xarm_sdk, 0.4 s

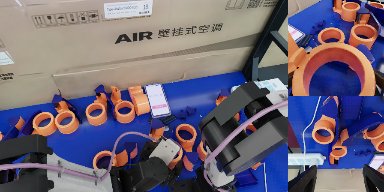R 80 -433 207, 30 3 -95, -3 100 2, 62. L 107 -151 101, 53 -71 -46, -81 -59 -2, 75. Camera -123 -21 733, 59 -13 -80, -21 -98 0
right.set_servo_cartesian([80.2, -433.2, 206.7, 178.9, 17.7, -178.3])
right.set_gripper_position(588)
left.set_servo_cartesian([107.1, -150.9, 101.4, -177.7, -62.3, -55.7])
left.set_gripper_position(713)

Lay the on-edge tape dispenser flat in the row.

right.set_servo_cartesian([80.2, -433.0, 206.6, 178.9, 17.7, -178.4])
right.set_gripper_position(590)
left.set_servo_cartesian([118.4, -156.2, 85.8, -181.5, -63.1, -58.2])
left.set_gripper_position(326)
